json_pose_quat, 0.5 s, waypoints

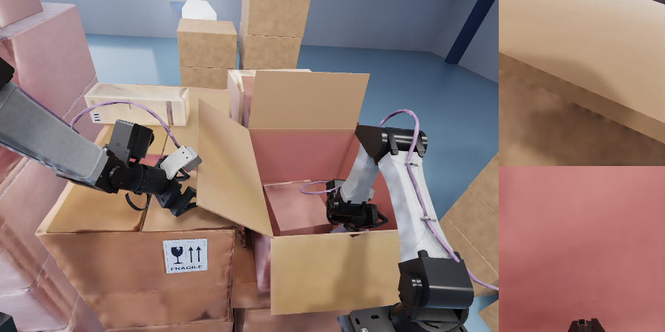R 330 -532 -111, -7 -97 -22, -49 -15 86, 0. L 341 58 68, 33 -73 -60, -91 -42 1, 90. Camera -117 33 520, 75 -18 -64, -16 -98 8
{"right": {"position": [0.330, -0.532, -0.111], "rotation": [0.612, 0.747, -0.222, 0.133], "gripper": 0.000}, "left": {"position": [0.341, 0.058, 0.068], "rotation": [0.245, 0.754, -0.480, 0.376], "gripper": 0.090}}

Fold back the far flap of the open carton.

{"right": {"position": [0.321, -0.540, -0.114], "rotation": [0.649, 0.713, -0.235, 0.124]}, "left": {"position": [0.343, -0.012, 0.130], "rotation": [0.249, 0.755, -0.471, 0.383]}}
